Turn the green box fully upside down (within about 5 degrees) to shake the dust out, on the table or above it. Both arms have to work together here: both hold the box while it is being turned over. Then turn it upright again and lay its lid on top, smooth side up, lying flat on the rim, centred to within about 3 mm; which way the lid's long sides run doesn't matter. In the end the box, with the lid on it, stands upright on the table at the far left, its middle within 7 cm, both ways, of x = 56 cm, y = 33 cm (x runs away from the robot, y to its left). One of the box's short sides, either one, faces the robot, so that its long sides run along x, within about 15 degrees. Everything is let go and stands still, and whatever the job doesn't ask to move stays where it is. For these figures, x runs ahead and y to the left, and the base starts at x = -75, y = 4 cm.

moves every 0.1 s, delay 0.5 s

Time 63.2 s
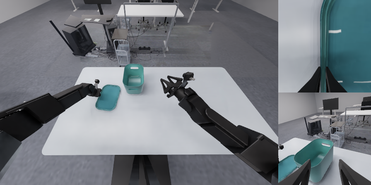C560 R535581320450508586586510549047e620583233 L413655332502598517599500487008e388564262

L507500501
L507500501
L507500501
L507500502
L506494501
L504488500
R499499500 L504471498501499497492
R498499500 L502455499503498494492
R495498499502499501500 L504438502506495487492
R492497498503499501500 L509430506509492481492
R490498497503498501500 L519430506510493478492
R488498497503498502500 L523434504510493478492
R485499497503498502500 L528442506510492478492
R483499496503498502500 L532447507509492478492
R483499496504498502500 L540457509509492478492
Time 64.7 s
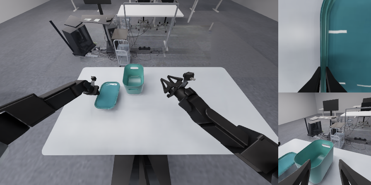C560 R535580320450505586586509550047e620583233 L417637330518596520598482495008e382559256

R482499496504497502500 L545464511510492477492
R481500496504497502500 L554470512509492475492
R481499497505497502500 L559475511508493475492
R481498497505497502500 L559474512509493475492
R481498497505497502500 L556473512509492475492e532545496
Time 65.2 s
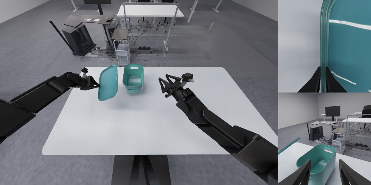C560 R531577319448497585585507552047e618585234 L431614333549579538583445507008e378558247

R481497497505497502500 L555473511508491475492e538547495
R481496498506497502500 L556472511508491474492
R481495498506498502500 L554472511509492475492
R481495499505498501500 L550472512509491475492
R482496499504497502500 L541479510506492479492
